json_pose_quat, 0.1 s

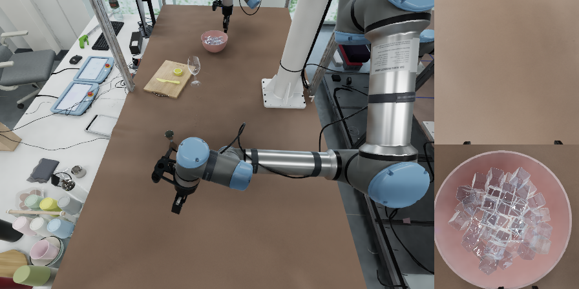R 374 -484 155, 3 0 -100, -17 -99 0, 32. L 505 823 262, 21 1 -98, -25 -97 -6, 88. Camera 373 1104 1015, 2 -56 -83, -100 -4 0
{"right": {"position": [0.374, -0.484, 0.155], "rotation": [0.001, 0.996, -0.086, 0.014], "gripper": 0.032}, "left": {"position": [0.505, 0.823, 0.262], "rotation": [0.019, -0.986, 0.130, -0.102], "gripper": 0.088}}

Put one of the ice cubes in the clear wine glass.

{"right": {"position": [0.414, -0.472, 0.156], "rotation": [0.005, 0.960, -0.274, 0.058], "gripper": 0.033}}
